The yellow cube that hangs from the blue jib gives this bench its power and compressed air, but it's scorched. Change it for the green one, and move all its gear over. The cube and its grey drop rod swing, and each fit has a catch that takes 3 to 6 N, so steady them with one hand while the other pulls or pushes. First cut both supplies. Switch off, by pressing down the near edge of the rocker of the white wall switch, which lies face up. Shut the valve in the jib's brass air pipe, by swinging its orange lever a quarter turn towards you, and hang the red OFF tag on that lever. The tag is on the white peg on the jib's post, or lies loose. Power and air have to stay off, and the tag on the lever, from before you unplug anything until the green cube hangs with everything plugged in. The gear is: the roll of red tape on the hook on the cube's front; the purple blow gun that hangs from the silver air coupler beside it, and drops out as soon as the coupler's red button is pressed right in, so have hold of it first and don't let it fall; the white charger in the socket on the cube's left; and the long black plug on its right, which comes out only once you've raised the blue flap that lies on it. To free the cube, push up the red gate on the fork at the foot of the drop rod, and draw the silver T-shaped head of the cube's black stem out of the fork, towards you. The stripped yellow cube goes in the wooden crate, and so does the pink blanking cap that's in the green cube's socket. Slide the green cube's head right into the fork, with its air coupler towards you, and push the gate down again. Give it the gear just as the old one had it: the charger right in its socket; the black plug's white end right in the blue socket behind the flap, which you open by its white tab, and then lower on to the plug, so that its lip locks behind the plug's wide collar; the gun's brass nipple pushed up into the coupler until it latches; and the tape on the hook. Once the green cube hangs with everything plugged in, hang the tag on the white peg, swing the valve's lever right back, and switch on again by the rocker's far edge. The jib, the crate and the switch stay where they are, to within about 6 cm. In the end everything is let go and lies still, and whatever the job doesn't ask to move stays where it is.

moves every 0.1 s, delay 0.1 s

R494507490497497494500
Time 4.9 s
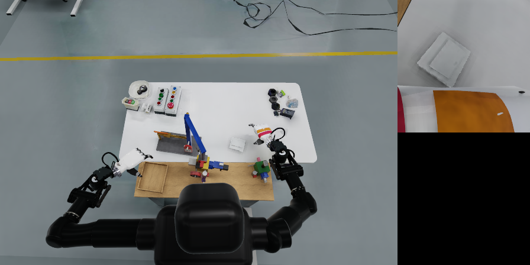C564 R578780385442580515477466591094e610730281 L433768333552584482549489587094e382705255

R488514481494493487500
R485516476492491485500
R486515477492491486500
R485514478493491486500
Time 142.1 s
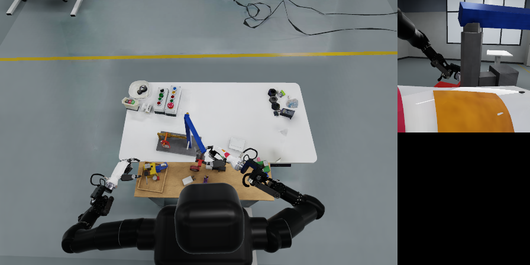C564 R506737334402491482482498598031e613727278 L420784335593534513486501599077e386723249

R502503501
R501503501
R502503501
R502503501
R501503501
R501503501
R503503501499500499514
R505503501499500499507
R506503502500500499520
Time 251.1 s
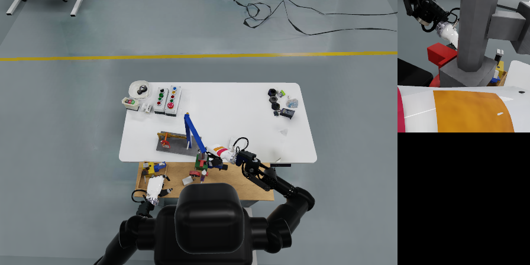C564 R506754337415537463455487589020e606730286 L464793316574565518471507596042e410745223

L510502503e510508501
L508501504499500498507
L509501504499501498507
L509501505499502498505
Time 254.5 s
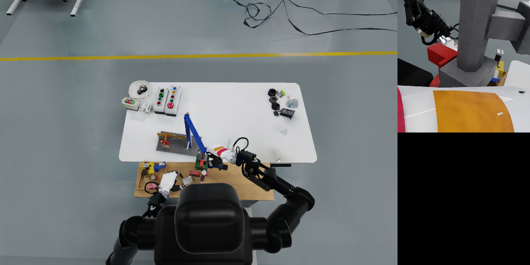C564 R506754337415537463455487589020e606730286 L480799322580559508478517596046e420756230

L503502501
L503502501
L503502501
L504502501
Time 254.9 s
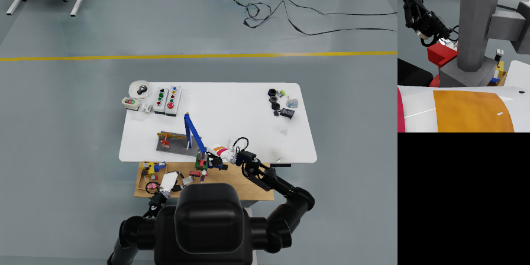C564 R506754337415537463455487589020e606730286 L481800322580559508478517596046e421757231

L504502501
L503503501
L503503501
L503502501
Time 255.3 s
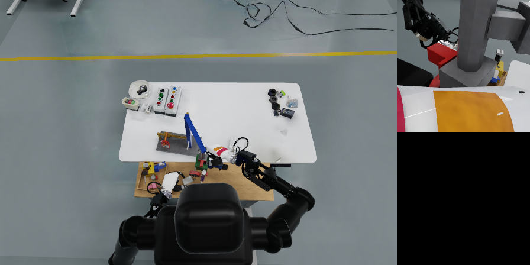C564 R506754337415537463455487589020e606730286 L482801322580559508478517596046e422757231

L503502501e497501505
L502501501e496500505
L499501502501500500471
L499500501500500500471
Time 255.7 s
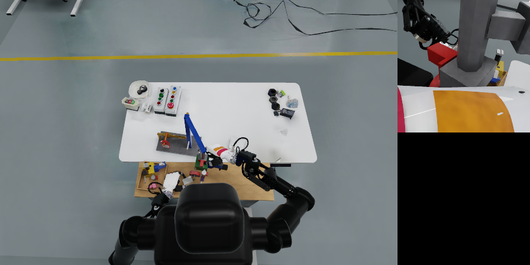C564 R506754337415537463455487589020e606730286 L483802322580559508478516596041e422757232

L499500500500500500488
L499500500500500500489
L499500500500500500489
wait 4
L491489500
L482478501
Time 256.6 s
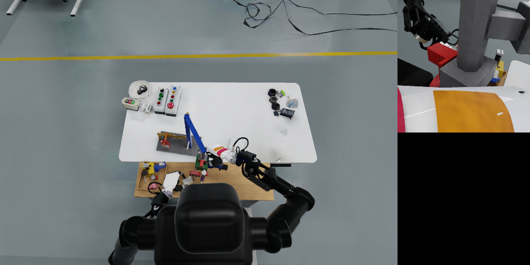C564 R506754337415537463455487589020e606730286 L481800322581559508478517596035e419756232

L484469490503505497490
L488465479505509493490
L488472480508511497490
L488479486510512503490
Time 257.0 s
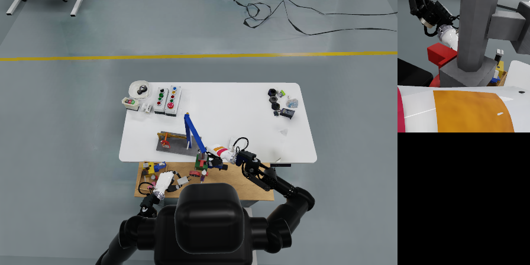C564 R506754337415537463455487589020e606730286 L476788318585553505487512598035e411749228

L488480489511513504490
L488478490511513503490
L491479498507513504490
L494479506505513504490
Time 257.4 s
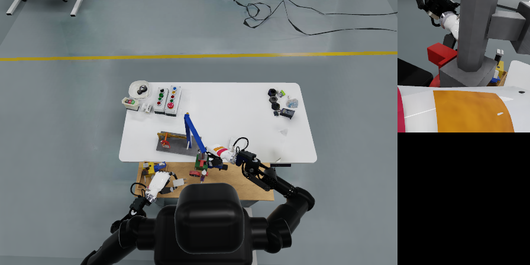C564 R506754337415537463455487589020e606730286 L471778315582556497506496600035e400739229

L499484512503509503490
L502491513499505503490
L503491514499504502490
L503490515500504502490
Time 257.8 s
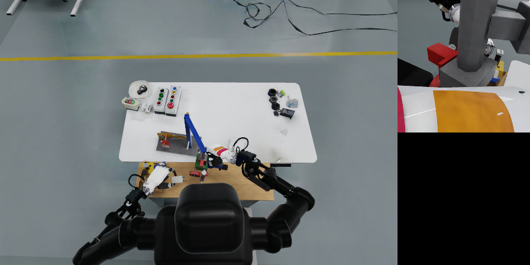C564 R506754337415537463455487589020e606730286 L471773319580559489516496599035e395737236

L502492515499504502490
L502492516499503502490
L502492516499503502490
L502493511
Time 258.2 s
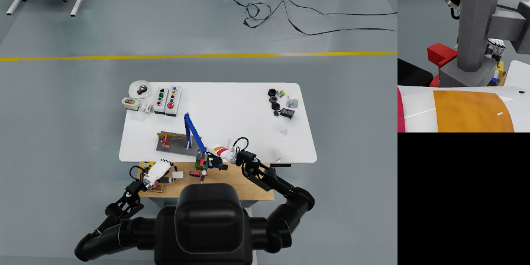C564 R506754337415537463455487589020e606730286 L472771324578561484520500598035e394738243

L502494511500502501490
L504494511498503501490
L505492513498504502490
L506491514499504502490
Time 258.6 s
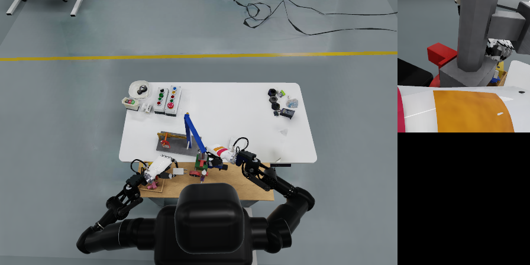C564 R506754337415537463455487589020e606730286 L473769329576562478525504597035e394740251

L506491515499504501490
L506491514499504501490
L506492513499503501490
L504494509
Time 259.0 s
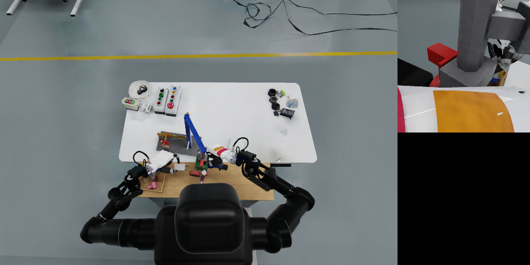C564 R506754337415537463455487589020e606730286 L475766334573562473529507595035e395741259

L506495507500502500490
L507496505499503501490
L508495506499503501490
L508495506
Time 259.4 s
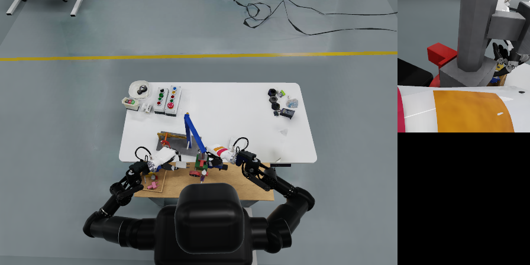C564 R506754337415537463455487589020e606730286 L477765336572563470532509594035e396741265

L507495506500502500490
L506496504499503501490
L506497504
L506497504500502500490
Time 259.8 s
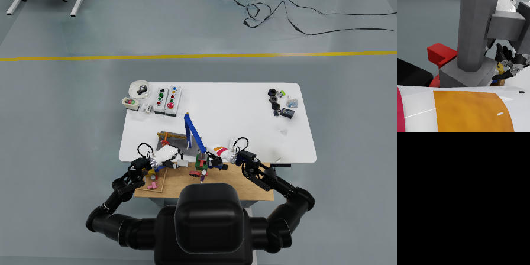C564 R506754337415537463455487589020e606730286 L479763338570564468534510593035e398742269

L505497503
L504497503499502500490
L505498502
L505498503
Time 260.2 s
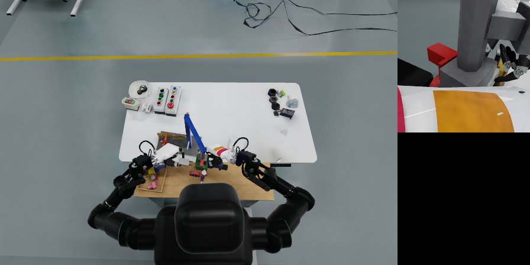C564 R506754337415537463455487589020e606730286 L480763339569563466536511593035e399742272

L505498502500502501490
L504498502
L504497503499501500490
L504498502
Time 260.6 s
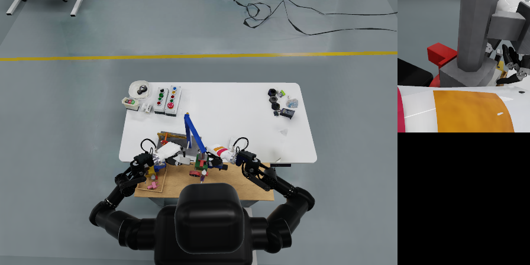C564 R506754337415537463455487589020e606730286 L481762340568564464537512592035e399742274

L504498502500502500490
L505498502
L504498503499502501490
L503499501e499495507
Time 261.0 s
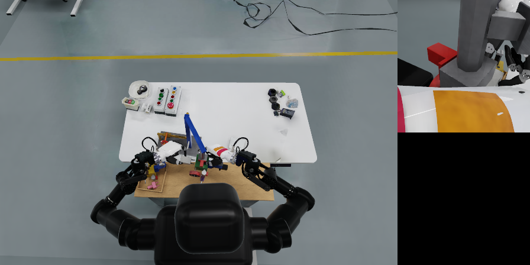C564 R506754337415537463455487589020e606730286 L482762341567564462539514591035e400742277

L502499501e498495503
L500499502
hold
hold
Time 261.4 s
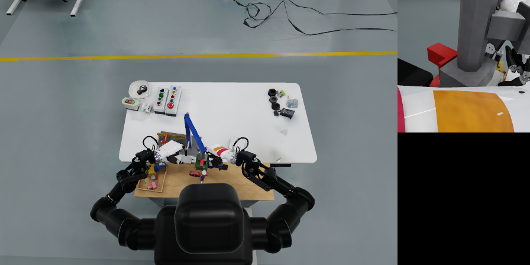C564 R506754337415537463455487589020e606730286 L483761341567564461540514591035e400741278

hold
L504500499
L508500498
L511499497
L511499497
L509499498
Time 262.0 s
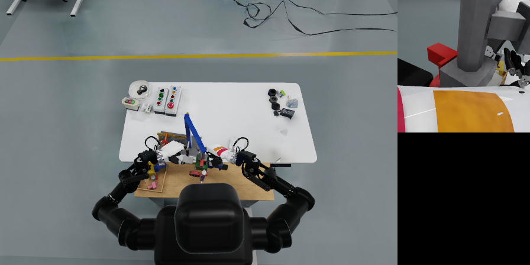C564 R506754337415537463455487589020e606730286 L486762341566564461539514591035e402742279

L508499498
L508499498
L508499498
L507498498
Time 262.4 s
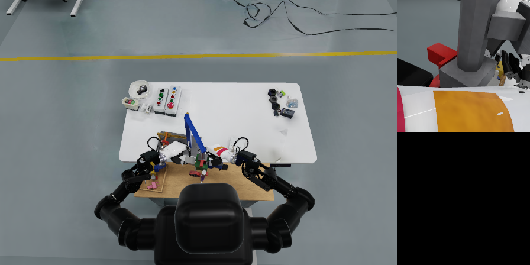C564 R506754337415537463455487589020e606730286 L488762341567564462539514591035e403743280

L506499498
L505499498
L505500498
L505500498
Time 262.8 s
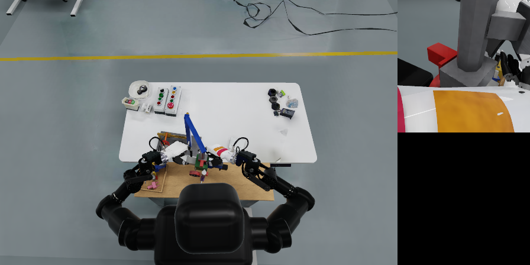C564 R506754337415538463455487589020e606730286 L490762340567564461539514591035e404744281

L505499499e499498502
L505499499
L504499499
L504499499
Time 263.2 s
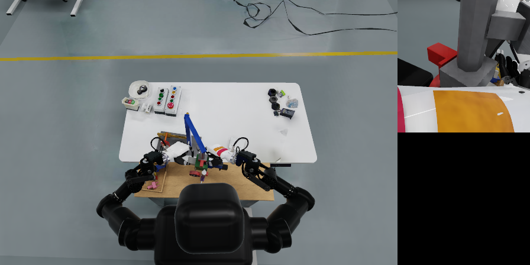C564 R506754337415538463455487589020e606730286 L492762340567564461539514591035e405744282

L505500498
L506499498
L506499498
L505499497
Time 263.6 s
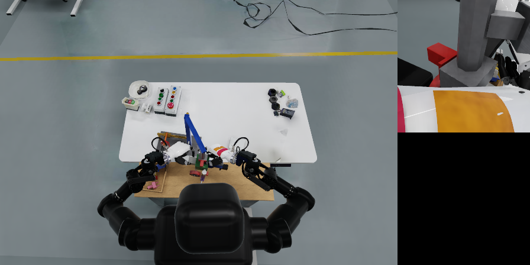C564 R506754337415538463456487589020e606730286 L493762340567564462538514591035e406744282

L504499497
L504499496
L504499496
L504499496
L504499496
L504499496
L504499497
L504499497
L504499496
L504499496
L504499496
L504499496
L504499496
L504498496
L504498496
L504499496
L504499496
L504499496
L504498496
L504498497500501499521
L504499496500501499521
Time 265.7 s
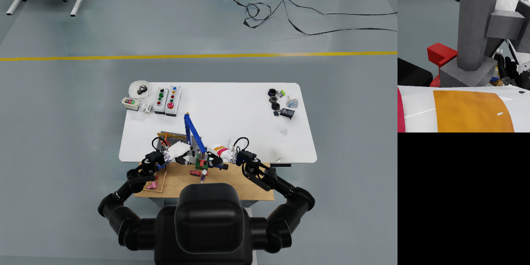C564 R506754337415538463456487589020e606730286 L493762340566565463538514591037e406744282

L504499496500501499512
L500500500500500500505
hold
hold
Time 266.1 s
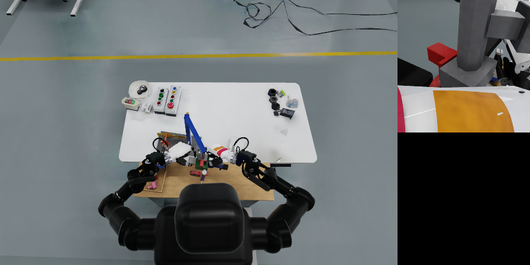C564 R506754337415538463456487589020e606730286 L494762339567564462539513591046e406744283

hold
L490492506
L481483512
L484488510
L494497504
hold
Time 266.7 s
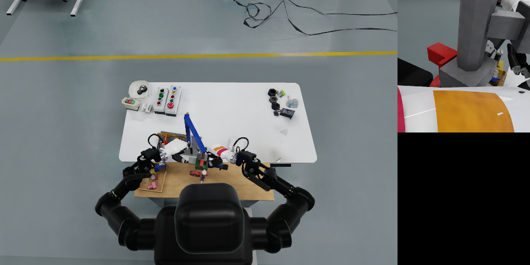C564 R506754337415538463456487589020e606730286 L490757342567564462539513591046e404741283

hold
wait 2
R500500500500500500522
R500500500500500500522
R500500500500500500512
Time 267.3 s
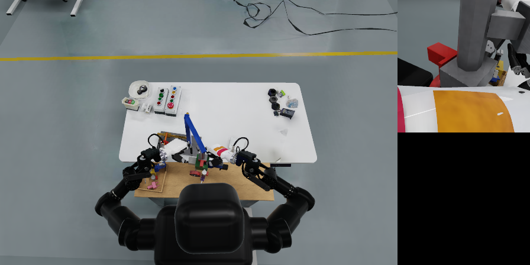C564 R506754337415538463456487589030e606730286 L490757342567564462539513591046e404741283

hold
hold
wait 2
R505498502
R509496504
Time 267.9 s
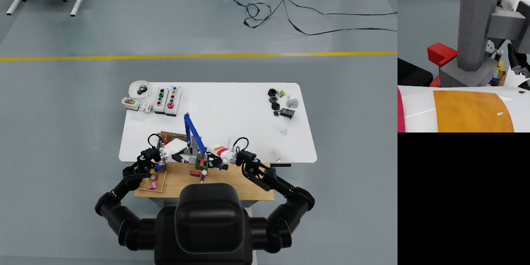C564 R506753337415537463455487589032e607730286 L489757342567564462539513591046e404741283

R511496506
R509497505
R508497505
R508497505
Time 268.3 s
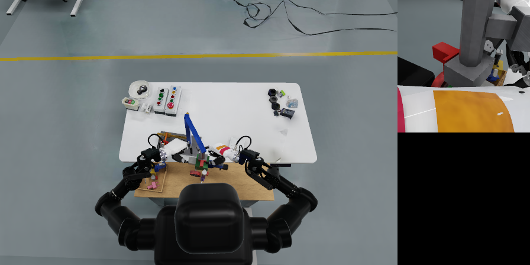C564 R509752338415537462455487588032e608728285 L489757342567564462539513591046e404741283

R508497505
R508497504
R505498503
R503499502
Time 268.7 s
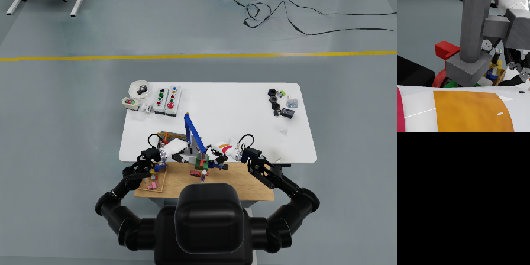C564 R512751339415537463455487589032e609727284 L489757342567564462539513591046e404741283

R501499502
R501499502
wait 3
L495502502500499499496
L490504505501498498500
L486505507501497498500
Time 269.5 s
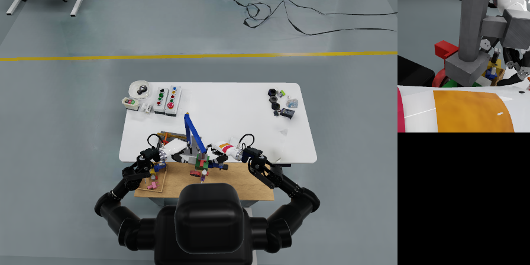C564 R512751340415538463455487589032e610726285 L488758343568563463539512591046e403741282

L486506506
L486506506500497499500
L486505506501497498500
L486506506500498498500
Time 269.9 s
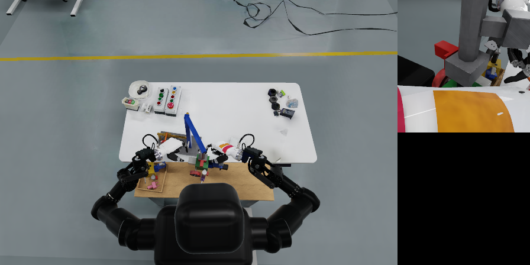C564 R512751340415538463455487589032e610726285 L483759345570562465537510592046e400740279

L486506506500497498500
L486505507501497498500
L487506505500498499500
L486506506500497499500
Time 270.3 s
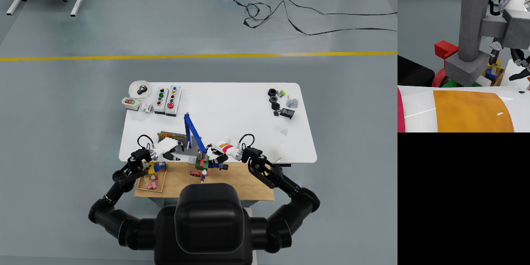C564 R512751340415538463455487589032e610726285 L477762347573560467535509593046e398740275

L487504507501497498500
L486505506501497498500
L486506506501497498500
L486506506
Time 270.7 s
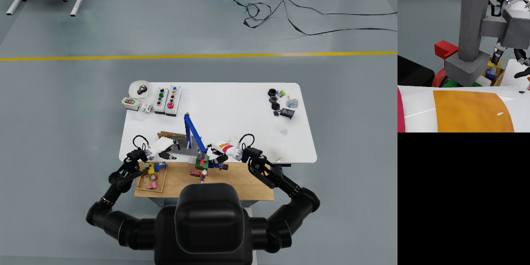C564 R512751340415538463455487589032e610726285 L473763349575559471532507595046e397739273

L487505506500498499500
L487504507501497498491
L487505506501497498491
L486506506
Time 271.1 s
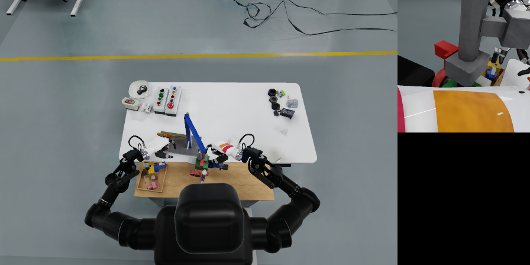C564 R512751340415538463455487589032e610726285 L467765352578557474529505596039e396739271

L486506506500498499500
L486505507501497498500
L487505506501497498500
L487505506501497498500
